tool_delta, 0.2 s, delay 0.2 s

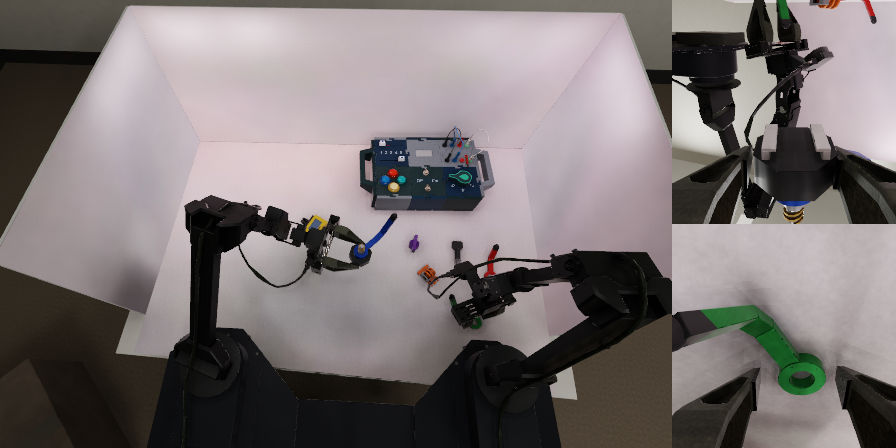R 360 903 136, 9 97 -22, 94 -1 34, 52. L 50 780 276, 95 1 -32, 32 1 95, 51. Camera 922, -1 91 42, 100 1 0

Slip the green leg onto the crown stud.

R500500504500500501501 L500500500500500500489
